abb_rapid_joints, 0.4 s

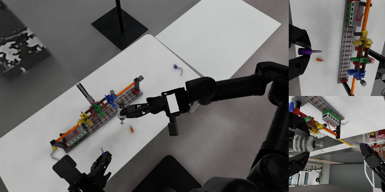R joints 109 -102 -87 -125 19 -6 5, 462 -83 321, 52 79 -32, 18 27 95, 35. L joints -68 67 -73 -136 147 18 62, 395 88 294, 43 -37 -82, -15 -93 34, 13. Camera 242 6 1053, 28 -27 -92, -69 -72 0
T_ROB_R: MoveAbsJ [109.5,-101.8,-86.6,-124.9,19.2,-6.1,4.7], vmax, fine, tool0;
T_ROB_R: g_MoveTo 35.4;
T_ROB_L: MoveAbsJ [-68.2,66.7,-73.4,-136.5,146.7,18.2,62.2], vmax, fine, tool0;
T_ROB_L: g_MoveTo 13.2;

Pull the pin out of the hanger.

T_ROB_R: MoveAbsJ [112.2,-103.2,-86.4,-119.0,4.2,-10.7,-1.5], vmax, fine, tool0;
T_ROB_R: g_MoveTo 0.0;
T_ROB_L: g_MoveTo 0.0;
